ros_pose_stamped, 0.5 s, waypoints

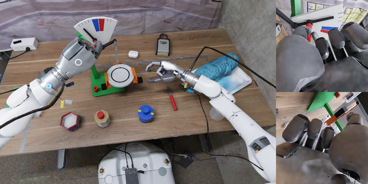R 546 -115 153, -9 90 -42, -99 -10 -1, 46, tips -48 -137 237, -46 -193 238, -14 -136 142, 7 -136 145, 23 -142 130. L 559 97 360, 94 -18 -28, 8 -69 72, 5, tips -32 156 225, -32 170 226, -12 139 144, 10 141 147, 28 145 133. Camera 98 -4 788, 50 -7 -86, -13 -99 0
right_pose: {position: {x: 0.5464, y: -0.1150, z: 0.1532}, orientation: {x: -0.629, y: 0.563, z: 0.395, w: 0.363}}
right_gripper: {position: 0.0462}
right_thumb: {thumb_x: -0.0484, thumb_y: -0.1368, thumb_z: 0.2374}
right_index: {index_x: -0.0460, index_y: -0.1933, index_z: 0.2380}
right_middle: {middle_x: -0.0143, middle_y: -0.1362, middle_z: 0.1420}
right_ring: {ring_x: 0.0074, ring_y: -0.1358, ring_z: 0.1452}
right_little: {little_x: 0.0231, little_y: -0.1415, little_z: 0.1297}
left_pose: {position: {x: 0.5588, y: 0.0965, z: 0.3600}, orientation: {x: 0.758, y: 0.257, z: 0.522, w: 0.295}}
left_gripper: {position: 0.0051}
left_thumb: {thumb_x: -0.0315, thumb_y: 0.1560, thumb_z: 0.2254}
left_index: {index_x: -0.0323, index_y: 0.1705, index_z: 0.2265}
left_middle: {middle_x: -0.0122, middle_y: 0.1388, middle_z: 0.1444}
left_ring: {ring_x: 0.0101, ring_y: 0.1406, ring_z: 0.1470}
left_little: {little_x: 0.0284, little_y: 0.1446, little_z: 0.1331}

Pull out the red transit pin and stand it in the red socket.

right_pose: {position: {x: 0.5463, y: -0.1149, z: 0.1531}, orientation: {x: -0.629, y: 0.562, z: 0.395, w: 0.363}}
right_gripper: {position: 0.0475}
right_thumb: {thumb_x: -0.0484, thumb_y: -0.1371, thumb_z: 0.2374}
right_index: {index_x: -0.0457, index_y: -0.1924, index_z: 0.2379}
right_middle: {middle_x: -0.0143, middle_y: -0.1362, middle_z: 0.1419}
left_pose: {position: {x: 0.5589, y: 0.0965, z: 0.3590}, orientation: {x: 0.760, y: 0.258, z: 0.519, w: 0.294}}
left_gripper: {position: 0.0159}
left_thumb: {thumb_x: -0.0335, thumb_y: 0.1518, thumb_z: 0.2276}
left_index: {index_x: -0.0332, index_y: 0.1737, index_z: 0.2280}
